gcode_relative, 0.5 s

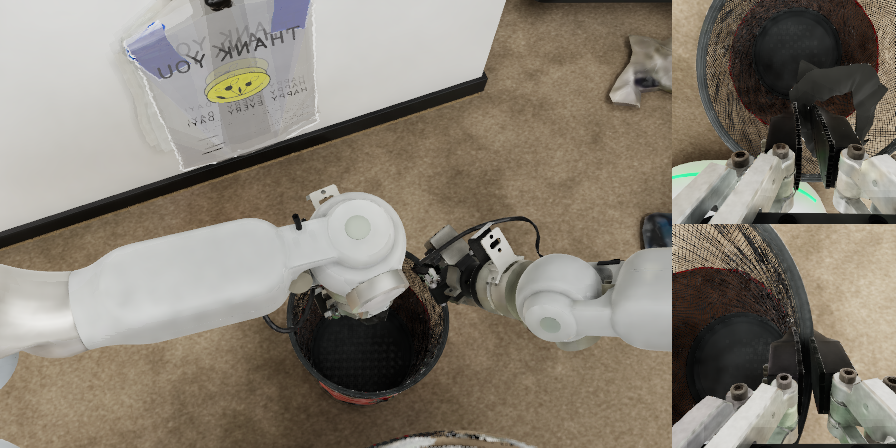R 384 -205 242, 50 29 -81, 38 -92 -10, 7. L 331 -80 342, 6 -3 -100, 11 -99 4, 12. Camera 105 15 1215, 37 -12 -92, -30 -95 0

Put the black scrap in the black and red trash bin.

T1 G91 G1 X0.0 Y0.0 Z0.0 A0.0 B0.0 C0.0 S0.3
T2 G91 G1 X-11.8 Y-20.3 Z-64.9 A-0.3 B0.9 C0.8 S0.0
